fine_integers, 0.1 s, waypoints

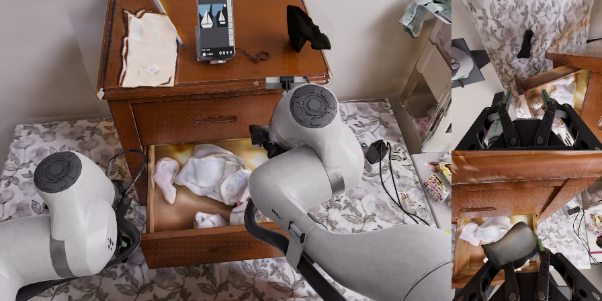R 450 -119 380, 48 1 -88, 4 -100 1, 54. L 294 222 303, 23 -6 -97, 96 -12 24, 76. Camera -118 15 1123, 60 -1 -80, -2 -100 0
45041,-11920,37977,30409,672,7752,5356,29418,22246,30334,22036,19390,2032,7636

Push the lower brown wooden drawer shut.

44382,-12125,44428,30530,1190,8179,1287,26848,17861,29607,21476,19357,2454,8151
